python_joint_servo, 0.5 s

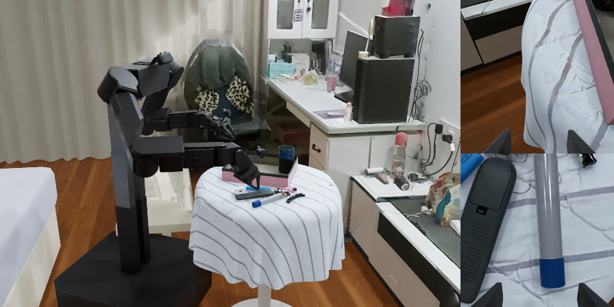R joints -53 38 61 -78 -60 18 57, 533 -160 90, 31 40 -86, 79 -61 0, 47. L joints -32 -17 22 126 26 -6 -38, 274 342 92, 87 2 -50, 2 -100 -1, 35. Camera 993 -1662 788, -32 88 -34, 94 34 0
right.servo_j([-0.918, 0.658, 1.070, -1.366, -1.055, 0.316, 0.995])
right.gripper.move(0.047)
left.servo_j([-0.559, -0.298, 0.379, 2.191, 0.459, -0.104, -0.670])
left.gripper.move(0.035)

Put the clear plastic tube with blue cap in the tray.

right.servo_j([-0.939, 0.601, 1.094, -1.210, -1.019, 0.454, 0.933])
right.gripper.move(0.048)
